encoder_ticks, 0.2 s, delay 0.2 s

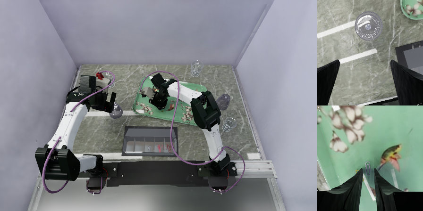R joints 36 127 100 -45 -14 -36, 367 -13 24, 10 36 -93, 96 -27 -1, 18. L joints -4 71 63 -48 8 12, 290 276 168, 54 -16 -83, -29 -96 -1, 86. Camera -178 6 948, 52 -1 -86, -1 -100 1
2454,3488,3181,1535,1893,1640,18,2006,2853,2763,1501,2138,2182,86

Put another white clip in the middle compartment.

2455,3495,3179,1547,1879,1627,18,2006,2853,2763,1501,2138,2182,86
